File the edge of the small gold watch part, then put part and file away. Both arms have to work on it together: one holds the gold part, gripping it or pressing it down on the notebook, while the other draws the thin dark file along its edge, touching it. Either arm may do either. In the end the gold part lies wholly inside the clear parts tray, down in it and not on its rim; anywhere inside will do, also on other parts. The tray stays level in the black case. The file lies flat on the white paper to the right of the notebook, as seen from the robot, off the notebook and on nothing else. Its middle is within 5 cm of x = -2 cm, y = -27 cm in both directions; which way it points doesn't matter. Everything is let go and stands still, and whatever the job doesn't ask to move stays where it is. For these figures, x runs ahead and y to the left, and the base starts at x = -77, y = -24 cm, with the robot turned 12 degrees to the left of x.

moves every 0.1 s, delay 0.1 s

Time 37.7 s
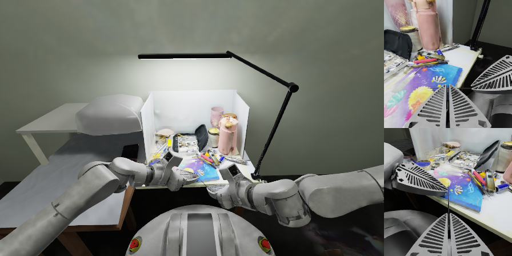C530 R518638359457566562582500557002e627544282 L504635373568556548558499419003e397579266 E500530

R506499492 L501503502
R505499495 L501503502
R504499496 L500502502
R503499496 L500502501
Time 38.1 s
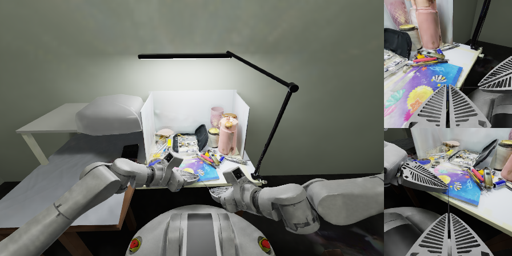C530 R520638357457566562582500557002e628543278 L504635373568556548558499419003e397579266 E500530

R503499495 L500502501
R503499495 L500503501
R502500497499499499499e500494504 L500503501
R500501500498499498499e498492510
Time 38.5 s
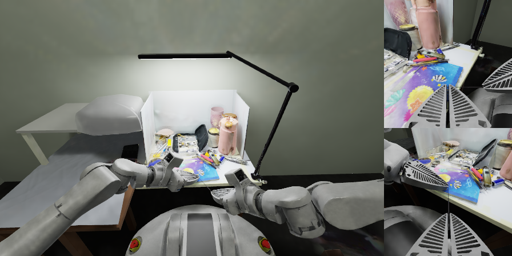C530 R521639354458567561582500557002e629543277 L504636373568556548558499419003e398579266 E500530

R498496506499500499499
R500498503499500498499
R501499503498500498499
R500498503498500498499
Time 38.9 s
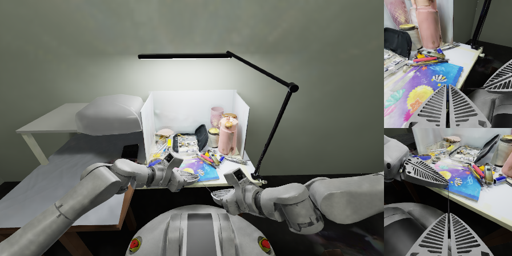C530 R521639354459570559582500557002e628541279 L504636374567556548558499419003e398579266 E500530

R499498503
R500498503
R500498502
R500498502
